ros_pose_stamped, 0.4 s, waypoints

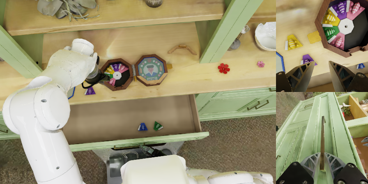R 213 -1 66, 63 75 -19, 29 0 96, 9. L 504 182 275, 8 -3 -100, -30 -95 1, 28. Camera 89 35 1233, 34 -4 -94, -11 -99 0
right_pose: {position: {x: 0.2130, y: -0.0010, z: 0.0658}, orientation: {x: 0.346, y: 0.691, z: 0.617, w: 0.149}}
right_gripper: {position: 0.0092}
left_pose: {position: {x: 0.5038, y: 0.1824, z: 0.2754}, orientation: {x: 0.987, y: -0.153, z: 0.040, w: 0.009}}
left_gripper: {position: 0.0284}

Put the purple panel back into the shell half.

right_pose: {position: {x: 0.2111, y: 0.0000, z: 0.0667}, orientation: {x: 0.344, y: 0.691, z: 0.619, w: 0.146}}
right_gripper: {position: 0.0000}
left_pose: {position: {x: 0.4831, y: 0.2327, z: 0.2479}, orientation: {x: 0.999, y: -0.010, z: 0.043, w: 0.000}}
left_gripper: {position: 0.0303}
